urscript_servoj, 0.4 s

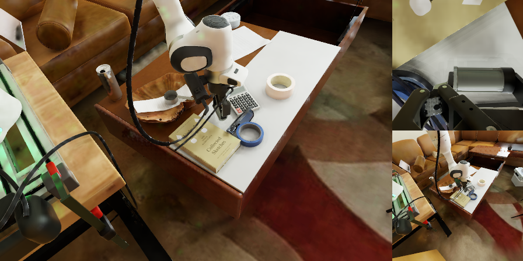R joints -8 76 -5 -91 22 168 -8, 563 -150 42, 2 1 -100, 40 92 1, 71. Camera 141 -592 699, 36 51 -78, 75 -65 -9
servoj([-0.1383, 1.3299, -0.0812, -1.5915, 0.3825, 2.9331, -0.1354])
rq_move(49)

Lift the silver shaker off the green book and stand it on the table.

servoj([-0.2027, 1.3320, -0.0386, -1.6068, 0.2211, 2.9547, -0.4072])
rq_move(165)
